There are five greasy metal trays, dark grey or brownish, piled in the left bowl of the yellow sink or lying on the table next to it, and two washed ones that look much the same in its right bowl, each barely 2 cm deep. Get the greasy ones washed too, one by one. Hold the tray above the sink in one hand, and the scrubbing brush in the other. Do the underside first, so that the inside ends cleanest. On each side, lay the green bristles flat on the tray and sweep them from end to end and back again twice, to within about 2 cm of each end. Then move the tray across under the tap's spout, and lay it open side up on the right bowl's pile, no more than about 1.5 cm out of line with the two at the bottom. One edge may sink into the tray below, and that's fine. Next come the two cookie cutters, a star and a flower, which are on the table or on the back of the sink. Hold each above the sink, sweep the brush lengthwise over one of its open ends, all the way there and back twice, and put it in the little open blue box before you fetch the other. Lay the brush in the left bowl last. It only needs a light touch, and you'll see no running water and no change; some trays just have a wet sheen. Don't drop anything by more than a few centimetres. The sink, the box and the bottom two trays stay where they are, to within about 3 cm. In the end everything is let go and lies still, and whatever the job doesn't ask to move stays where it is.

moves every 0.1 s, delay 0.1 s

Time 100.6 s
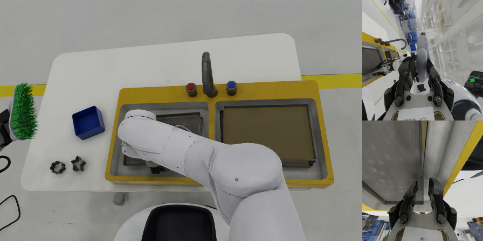C563 R453707319506600498502498400028e511607274 L385617325581477555488403478022e327598216

R500501499500500499472
R499500500500500500484
hold
hold
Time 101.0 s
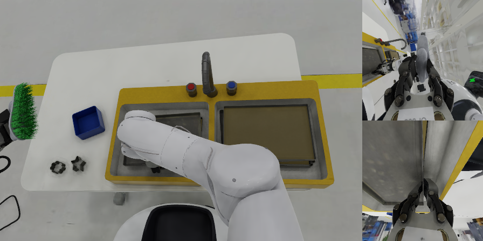C563 R453708319507600498502498400002e511606275 L385617325581477555488403478022e327598216

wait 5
R500486499
R500472499
R500451503502498502499
R501438505504497503499
R503443505509490507499
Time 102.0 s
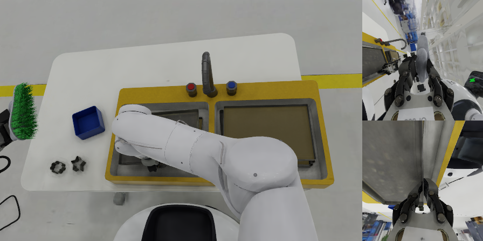C563 R453692317505600499504499400002e520602276 L385617325581477555488403478022e328599216

R506454504513484511499 Le504506496
R510468501514481513499 Le505507495
R511476501514481513499
R511480500514482512499 L500502499
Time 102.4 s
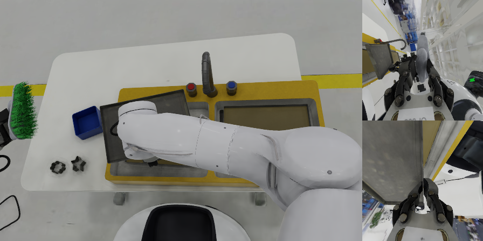C563 R452677319485597518528521406002e537596274 L385617325580477555488403477022e328600215

R510480501514482512499 L500502499
R508479502514481512499 L500502499
R507479503514482511499 L500502499
R505479504513482511499e529492481 L500502499
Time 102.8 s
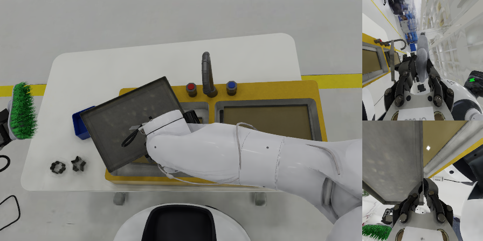C563 R452667319462588530546546424002e552592267 L385617325580477555488403477022e329600215

R504479505513481512499e525493482
R503480508514482512499 Le504505497
R501480509514482512499 Le504505497
R499480510514482511499
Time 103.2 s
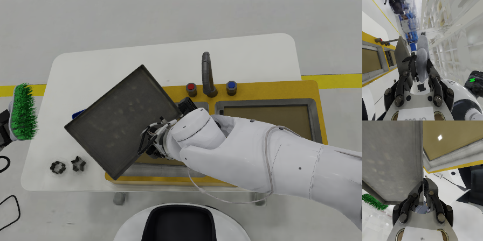C563 R450658319439573532555568451002e559589262 L385617325581477555488403478022e329601215

R500479513514482511499
R497479513514482511499 L513502506
R496480515514482511499 L526503512
R493480515514481511499 L545501519
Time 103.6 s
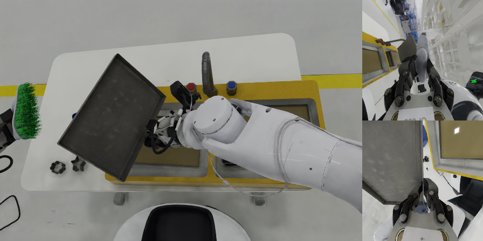C563 R449650322422557526553582477002e560587262 L388619326581478555489403478022e331604215

R491479516515481511499 L555501524
R489479518515481511499 L561500525
R488478519514481511499 L561499526
R489481517512485509499e476509515 L550499521
